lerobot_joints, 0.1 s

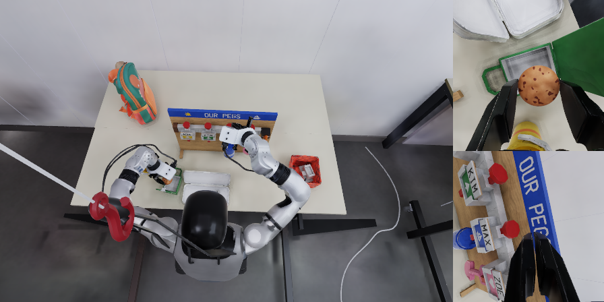R joints -112 -66 60 -10 41 52 32, 383 -56 321, 76 45 -47, 60 -22 77, 0. L joints -78 80 -73 17 -22 -21 -85, 254 212 85, -16 -28 -94, -88 47 1, 40. Camera -107 -45 1069, 46 1 -89, 4 -100 1
{"right_j1.pos": -112.2, "right_j2.pos": -66.5, "right_j3.pos": 60.1, "right_j4.pos": -10.2, "right_j5.pos": 40.9, "right_j6.pos": 52.5, "right_j7.pos": 31.6, "right_grip.pos": 0, "left_j1.pos": -77.7, "left_j2.pos": 79.9, "left_j3.pos": -73.0, "left_j4.pos": 17.3, "left_j5.pos": -22.4, "left_j6.pos": -20.7, "left_j7.pos": -84.7, "left_grip.pos": 49}

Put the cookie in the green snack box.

{"right_j1.pos": -112.2, "right_j2.pos": -66.5, "right_j3.pos": 60.1, "right_j4.pos": -10.2, "right_j5.pos": 40.9, "right_j6.pos": 52.5, "right_j7.pos": 31.6, "right_grip.pos": 0, "left_j1.pos": -77.6, "left_j2.pos": 77.7, "left_j3.pos": -73.9, "left_j4.pos": 18.9, "left_j5.pos": -21.9, "left_j6.pos": -22.8, "left_j7.pos": -83.7, "left_grip.pos": 0}
